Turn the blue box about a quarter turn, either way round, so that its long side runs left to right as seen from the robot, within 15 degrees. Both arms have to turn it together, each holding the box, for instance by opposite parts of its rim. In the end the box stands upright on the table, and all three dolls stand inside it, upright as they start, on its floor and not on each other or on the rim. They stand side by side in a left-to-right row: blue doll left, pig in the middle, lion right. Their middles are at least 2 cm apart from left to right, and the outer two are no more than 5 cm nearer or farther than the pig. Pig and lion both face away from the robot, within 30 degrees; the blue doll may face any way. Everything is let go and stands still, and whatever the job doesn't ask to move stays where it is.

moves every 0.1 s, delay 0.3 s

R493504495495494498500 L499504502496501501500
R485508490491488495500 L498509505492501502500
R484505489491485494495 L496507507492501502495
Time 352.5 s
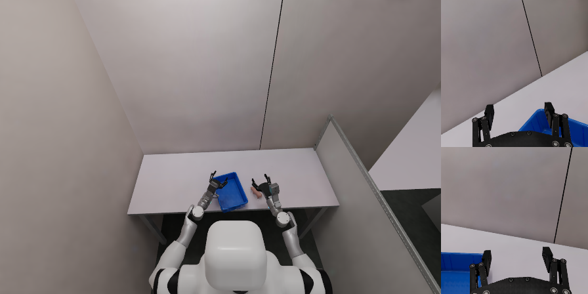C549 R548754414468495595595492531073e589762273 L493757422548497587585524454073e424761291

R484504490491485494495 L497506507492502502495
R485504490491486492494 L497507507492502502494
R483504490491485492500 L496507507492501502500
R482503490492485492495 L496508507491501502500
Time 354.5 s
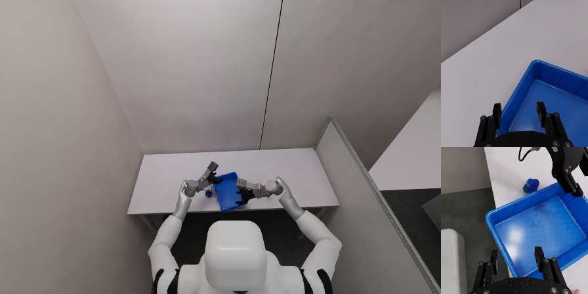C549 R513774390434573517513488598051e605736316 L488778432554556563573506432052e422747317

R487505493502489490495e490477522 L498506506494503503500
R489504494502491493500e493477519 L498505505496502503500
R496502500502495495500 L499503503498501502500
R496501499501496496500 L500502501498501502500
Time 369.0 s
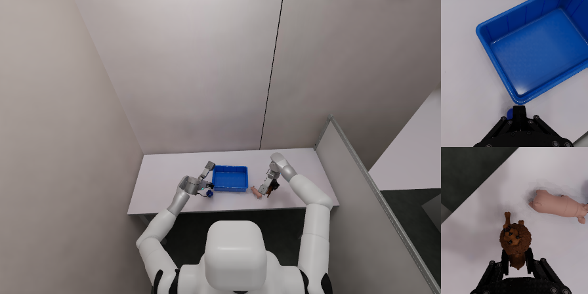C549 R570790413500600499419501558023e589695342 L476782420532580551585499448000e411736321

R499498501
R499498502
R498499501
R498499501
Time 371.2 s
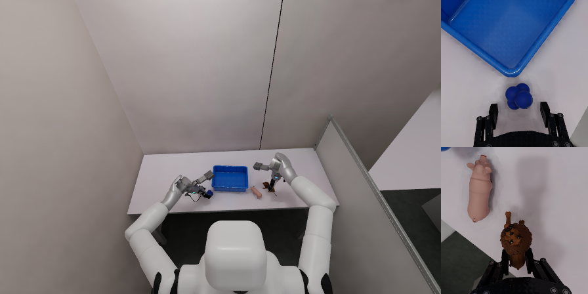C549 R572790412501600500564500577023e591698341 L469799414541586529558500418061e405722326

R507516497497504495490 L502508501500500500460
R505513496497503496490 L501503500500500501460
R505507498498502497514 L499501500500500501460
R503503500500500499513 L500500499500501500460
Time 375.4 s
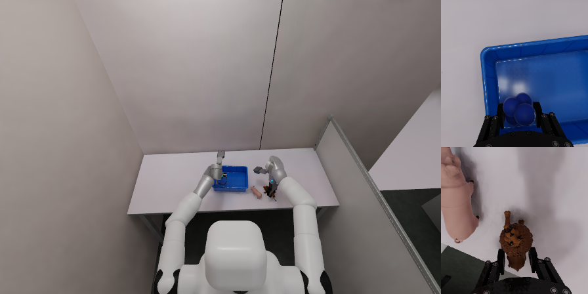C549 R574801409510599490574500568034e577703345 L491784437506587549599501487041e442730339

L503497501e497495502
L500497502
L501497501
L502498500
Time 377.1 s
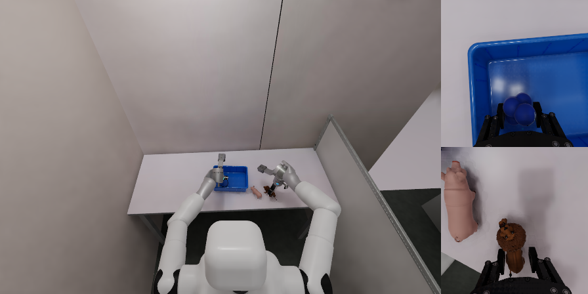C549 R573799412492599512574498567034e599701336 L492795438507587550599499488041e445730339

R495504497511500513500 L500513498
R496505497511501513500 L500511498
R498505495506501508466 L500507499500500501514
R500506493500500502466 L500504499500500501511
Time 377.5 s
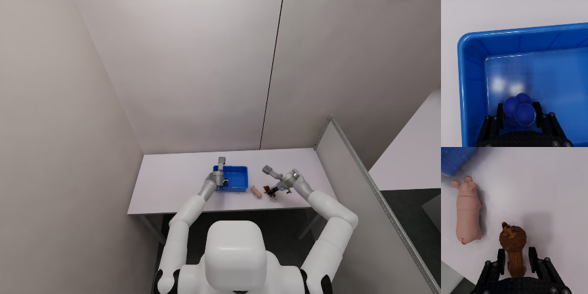C549 R571799414474592530574499567034e611703327 L492802438507587549599499488041e447731338

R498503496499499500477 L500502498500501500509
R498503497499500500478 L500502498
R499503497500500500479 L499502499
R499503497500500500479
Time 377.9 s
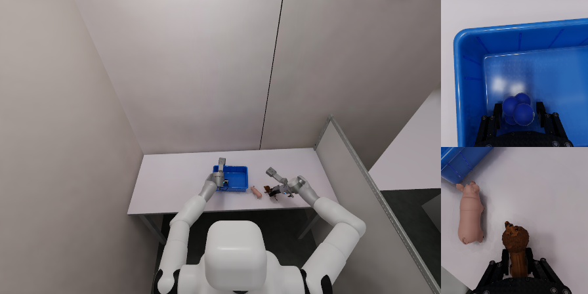C549 R570800414467587538575499567023e616705321 L492804438506587550599499488050e447731338

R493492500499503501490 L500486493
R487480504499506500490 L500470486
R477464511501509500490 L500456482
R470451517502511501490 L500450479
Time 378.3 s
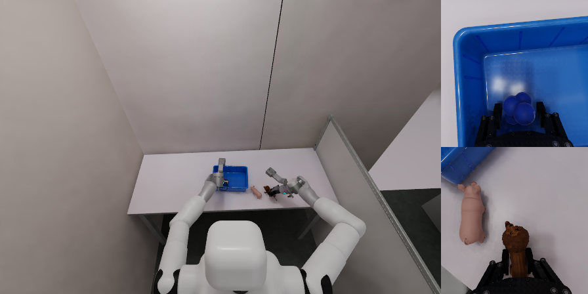C549 R570799413467587538575500566023e616705322 L492803437506587549599500488051e446732338

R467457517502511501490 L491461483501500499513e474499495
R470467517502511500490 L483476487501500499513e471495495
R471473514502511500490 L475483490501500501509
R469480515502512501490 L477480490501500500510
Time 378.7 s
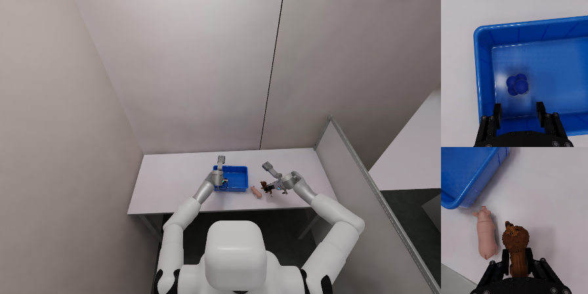C549 R562788417474587541585500553023e615704323 L491787430506587549599500488053e437734335

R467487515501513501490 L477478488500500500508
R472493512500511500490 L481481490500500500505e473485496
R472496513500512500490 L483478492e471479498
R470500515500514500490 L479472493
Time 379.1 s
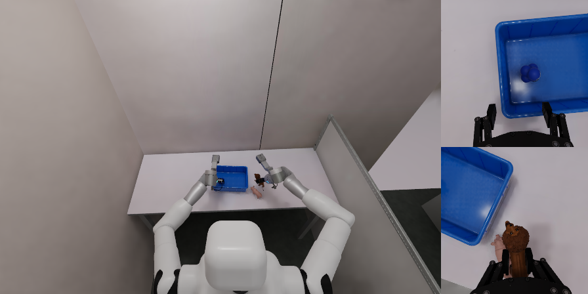C549 R551778423482587547593500537022e608705329 L482779425506587549599500488069e427732333

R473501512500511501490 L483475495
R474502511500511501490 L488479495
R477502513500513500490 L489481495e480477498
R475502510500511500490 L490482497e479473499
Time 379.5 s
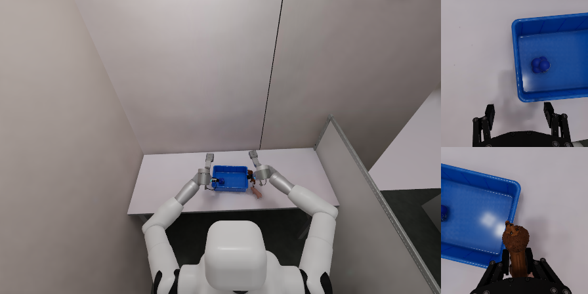C549 R539777429490587549598500520022e596708337 L474771421506587548599500488071e417726332

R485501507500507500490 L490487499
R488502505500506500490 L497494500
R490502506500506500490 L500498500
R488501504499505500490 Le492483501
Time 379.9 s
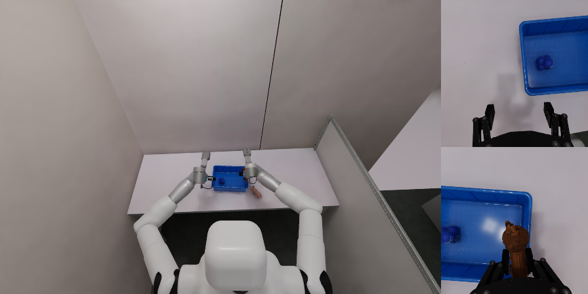C549 R530777434498586550600500504022e584710342 L470765419506587549599500488071e411720332

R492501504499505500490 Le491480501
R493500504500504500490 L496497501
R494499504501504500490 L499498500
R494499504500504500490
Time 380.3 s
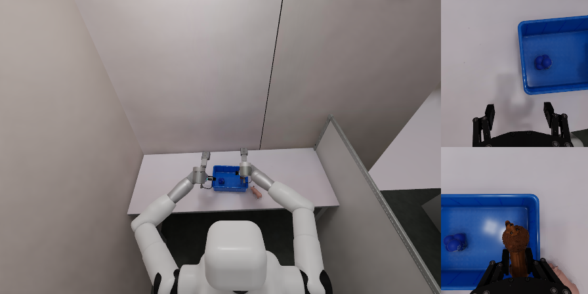C549 R525778436502587550600500497022e577710343 L470764419506587549599500488071e410717332

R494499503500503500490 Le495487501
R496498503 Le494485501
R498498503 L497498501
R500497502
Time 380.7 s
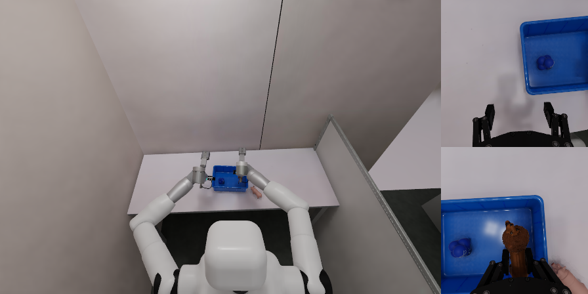C549 R523779437504587550600500492022e572711344 L470764419506587549599500488071e409715332

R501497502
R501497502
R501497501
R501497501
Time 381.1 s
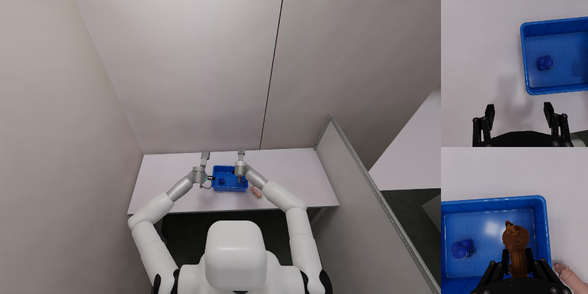C549 R522779438505587549600500491022e570711344 L470764419506587549599500488071e408712332

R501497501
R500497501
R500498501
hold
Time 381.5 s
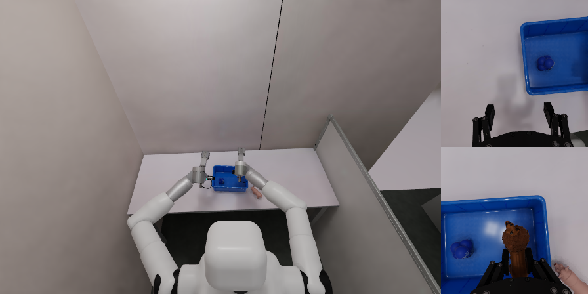C549 R522779438505587549600500491022e570711344 L470764419506587549599500488071e408711333

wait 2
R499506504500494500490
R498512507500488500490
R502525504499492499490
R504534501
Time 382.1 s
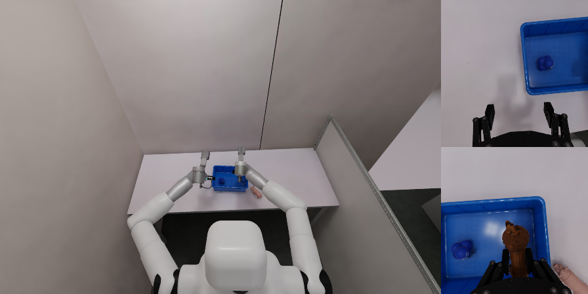C549 R521779438503586550600500493022e570711344 L470764419506587549599500488071e408711333

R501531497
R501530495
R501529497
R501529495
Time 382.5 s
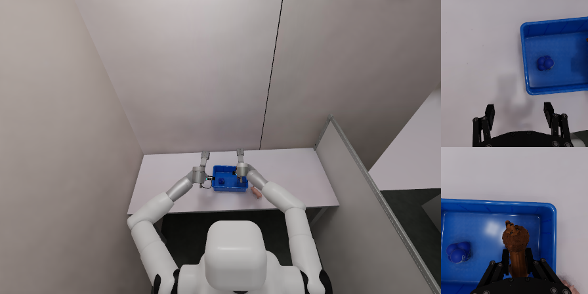C549 R521786441499586551600500502022e568712344 L470764419506587549599500488071e408711333

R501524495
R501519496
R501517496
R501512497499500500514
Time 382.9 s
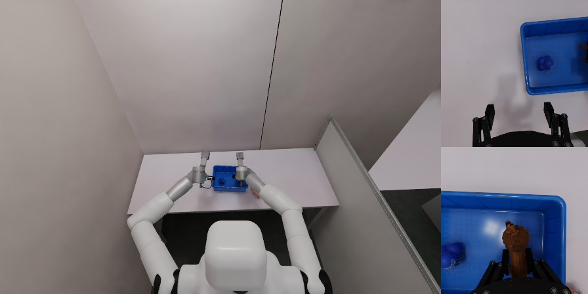C549 R521794441499586551600500502022e565715344 L470764419506587549599500488071e408711333

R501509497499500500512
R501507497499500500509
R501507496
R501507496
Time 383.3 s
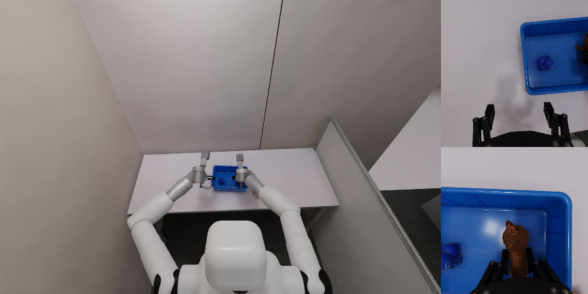C549 R521798441499586551600500502027e564717343 L470764419506587549599500488071e408711333

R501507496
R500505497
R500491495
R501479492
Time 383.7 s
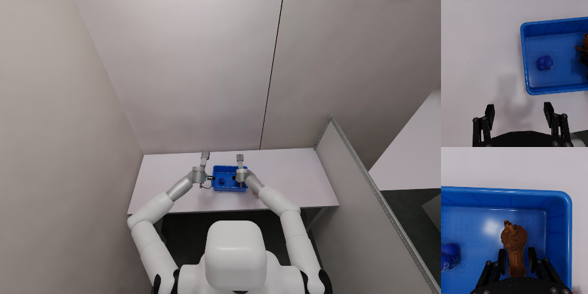C549 R521799440499586550600500502032e564717343 L470764419506587549599500488071e408711333

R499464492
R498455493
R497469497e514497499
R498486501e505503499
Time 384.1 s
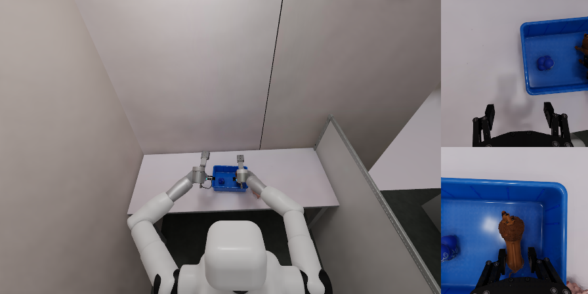C549 R522795437500587549600499502032e568717343 L470764419506587549599500488071e408711333

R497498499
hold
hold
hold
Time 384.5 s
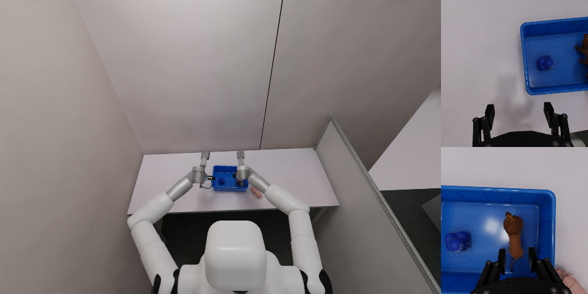C549 R522786436499587550600500502032e575715343 L470764419506587549599500488071e408711333

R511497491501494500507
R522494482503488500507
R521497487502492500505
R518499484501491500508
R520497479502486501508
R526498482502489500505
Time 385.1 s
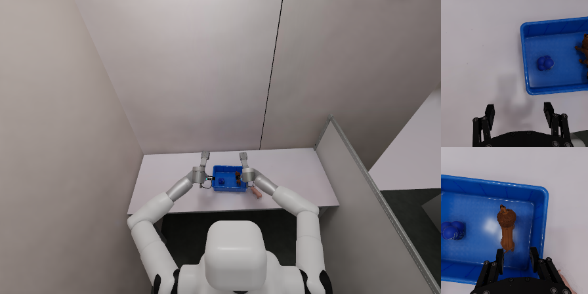C549 R527784432494585552599500511038e585714340 L470764419506587549599500488071e408711333

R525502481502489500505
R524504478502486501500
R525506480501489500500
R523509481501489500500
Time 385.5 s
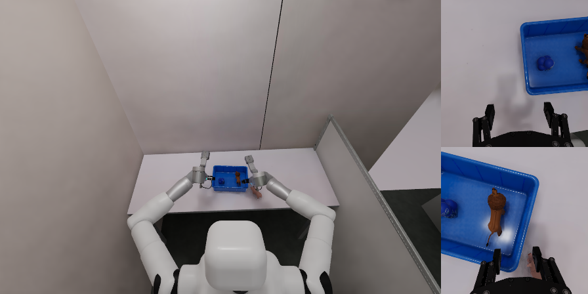C549 R534782425485584553596500527046e599713334 L470764419506587549599500488071e408711333

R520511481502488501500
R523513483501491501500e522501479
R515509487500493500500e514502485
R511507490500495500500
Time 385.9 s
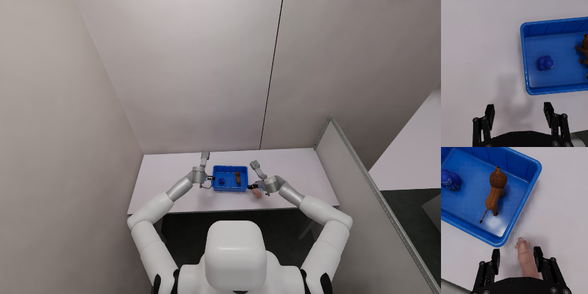C549 R543784417474582552590500544049e611710326 L470764419506587549599500488071e408711333

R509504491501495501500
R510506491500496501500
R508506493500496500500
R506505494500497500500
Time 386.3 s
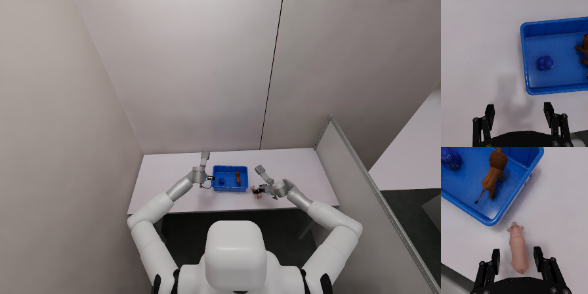C549 R549787413469581550585500553049e617710320 L470764419506587549599500488071e408711333

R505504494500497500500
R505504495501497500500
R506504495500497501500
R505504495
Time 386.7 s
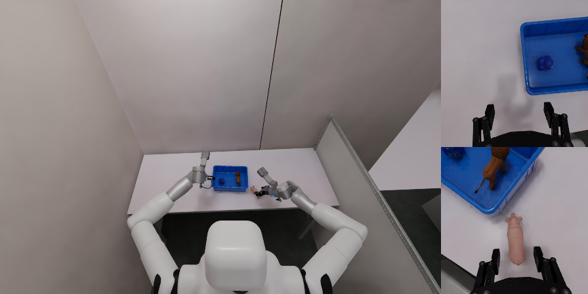C549 R551789410466580549582500558049e619709317 L470764419506587549599500488071e408711333

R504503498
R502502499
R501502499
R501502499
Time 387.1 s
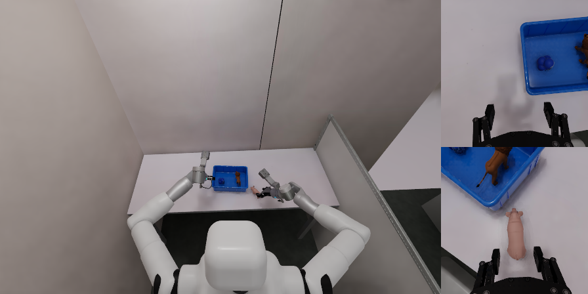C549 R553790408463580548580500560049e620709315 L470764419506587549599500488071e408711333

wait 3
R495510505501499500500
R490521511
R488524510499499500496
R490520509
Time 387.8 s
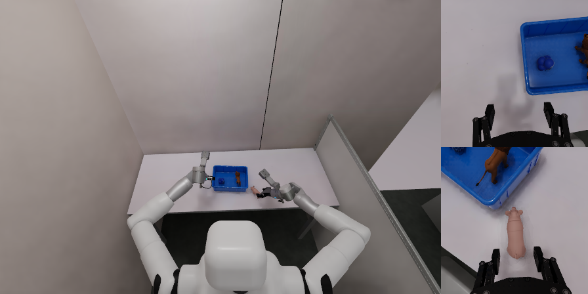C549 R553791409463580548580500560049e620709316 L470764419506587549599500488071e408711333

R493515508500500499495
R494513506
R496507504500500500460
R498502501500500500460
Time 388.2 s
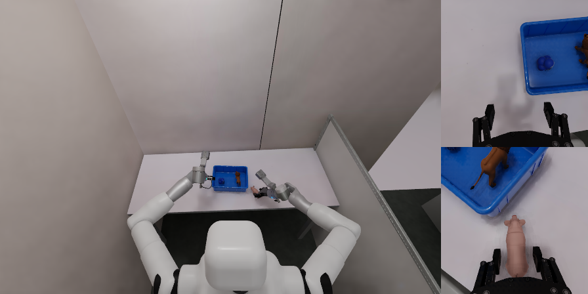C549 R549799413463580548579500561046e615713320 L470764419506587549599500488071e408711333

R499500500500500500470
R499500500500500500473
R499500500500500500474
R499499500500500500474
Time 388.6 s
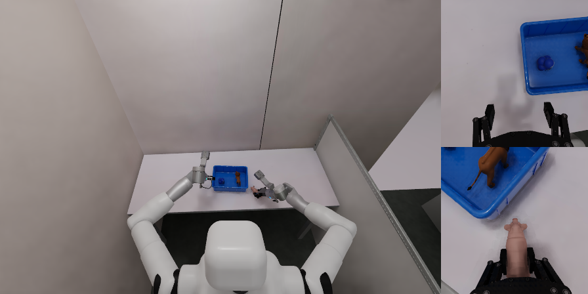C549 R548801414463580548579500561028e613714322 L470764419506587549599500488071e408711333

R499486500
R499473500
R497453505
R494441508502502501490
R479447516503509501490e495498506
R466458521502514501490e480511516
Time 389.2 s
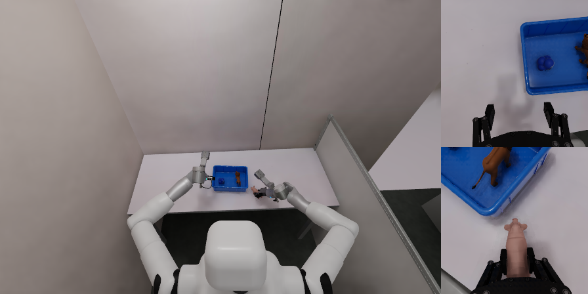C549 R548797412464581546579500561027e614713322 L470764419506587549599500488071e408711333

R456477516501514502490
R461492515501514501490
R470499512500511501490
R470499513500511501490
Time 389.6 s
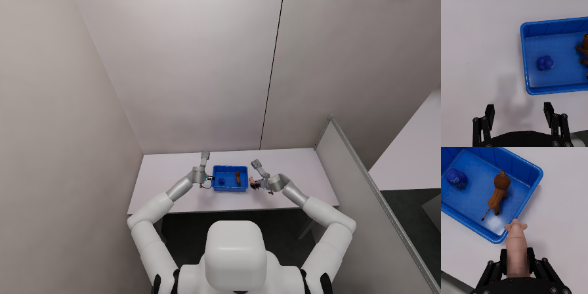C549 R541779419472580553588499548027e611712325 L470764419506587549599500488071e408711333

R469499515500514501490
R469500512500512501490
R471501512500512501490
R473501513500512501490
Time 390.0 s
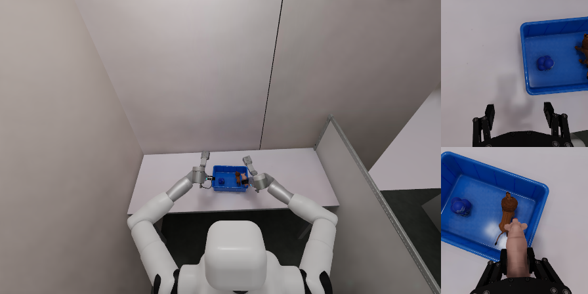C549 R528778425483580558595499530027e598718333 L470764419506587549599500488071e408711333

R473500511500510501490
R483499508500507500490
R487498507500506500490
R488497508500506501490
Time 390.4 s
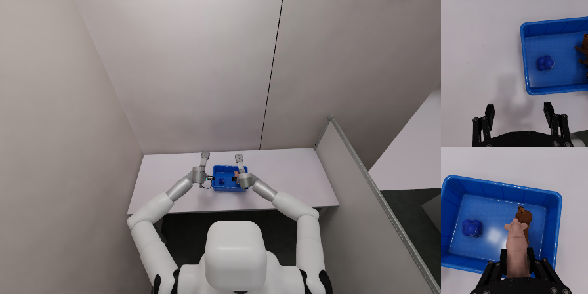C549 R517779430492580560599500514027e583721338 L470764419506587549599500488071e408711333

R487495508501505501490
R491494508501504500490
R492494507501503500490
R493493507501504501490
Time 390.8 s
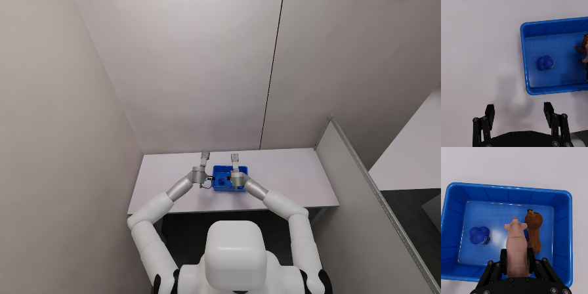C549 R511781432497580559600500505027e574722341 L470764419506587549599500488071e408711333

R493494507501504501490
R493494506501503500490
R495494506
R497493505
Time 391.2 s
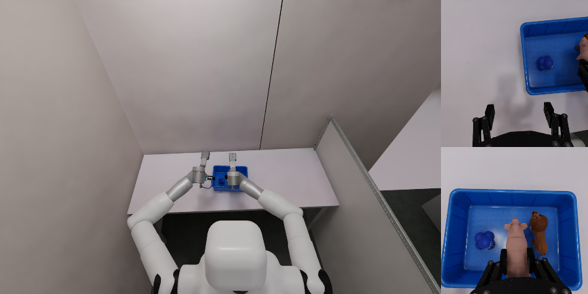C549 R508781434500580559600500500027e568721341 L470764419506587549599500488071e408711333

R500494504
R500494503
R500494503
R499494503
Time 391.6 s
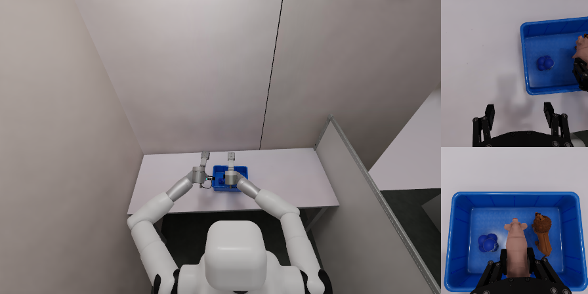C549 R507781435502580559600499498027e565721342 L470764419506587549599500488071e408711333

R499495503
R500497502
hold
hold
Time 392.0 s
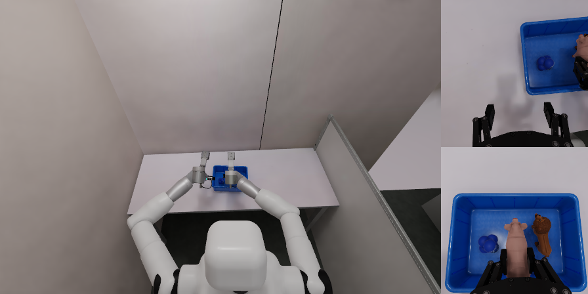C549 R507780435502580560600499498027e565721342 L470764419506587549599500488071e408711333

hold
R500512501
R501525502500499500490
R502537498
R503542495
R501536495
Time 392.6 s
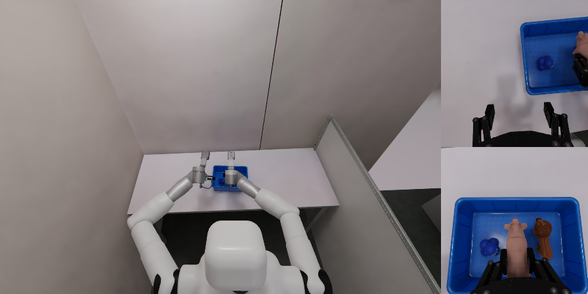C549 R507781437501579561600500498027e564721342 L470764419506587549599500488071e408711333

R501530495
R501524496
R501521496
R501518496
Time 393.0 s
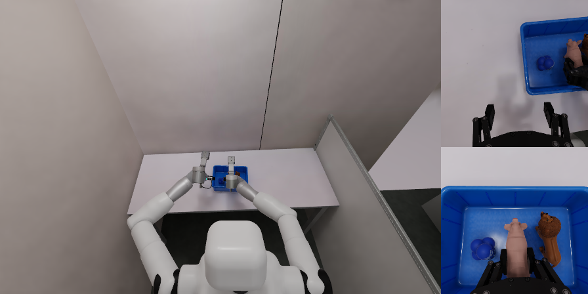C549 R507793437501579561600500499027e561724340 L470764419506587549599500488071e408711333

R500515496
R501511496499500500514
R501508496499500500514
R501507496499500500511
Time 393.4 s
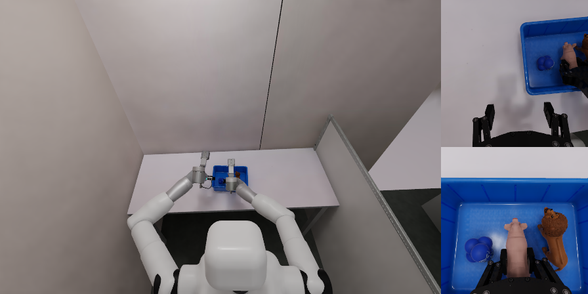C549 R507798437501579561600500499027e559726340 L470764419506587549599500488071e408711333

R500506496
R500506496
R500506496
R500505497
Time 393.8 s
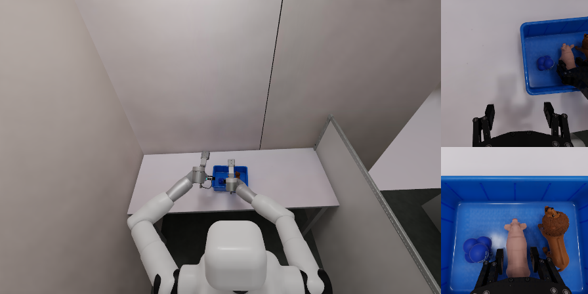C549 R507799437501579561600500498039e559726339 L470764419506587549599500488071e408711333

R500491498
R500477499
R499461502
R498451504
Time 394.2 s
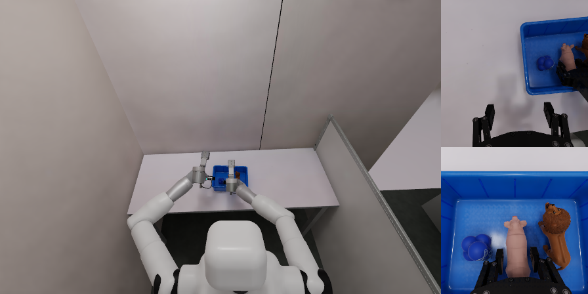C549 R507800436501580560600500499039e560726339 L470764419506587549599500488071e408711333

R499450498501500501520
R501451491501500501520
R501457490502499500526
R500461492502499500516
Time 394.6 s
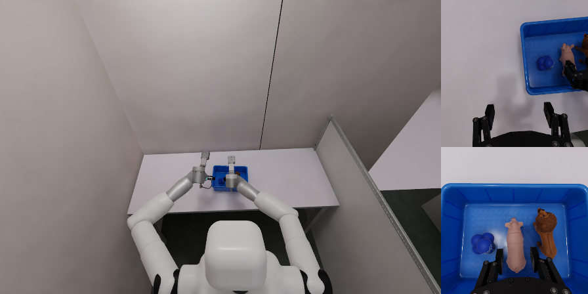C549 R508787434501581559600499498042e564723341 L470764419506587549599500488071e408711333

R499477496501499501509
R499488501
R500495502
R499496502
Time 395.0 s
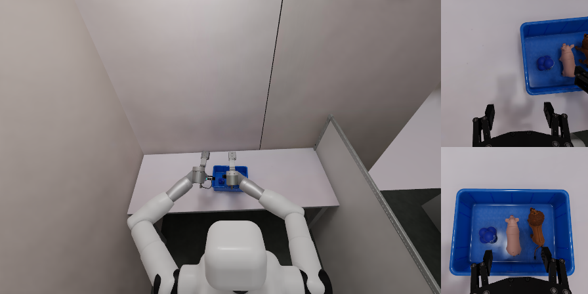C549 R508773430501580560600499499071e570721341 L470764419506587549599500488071e408711333

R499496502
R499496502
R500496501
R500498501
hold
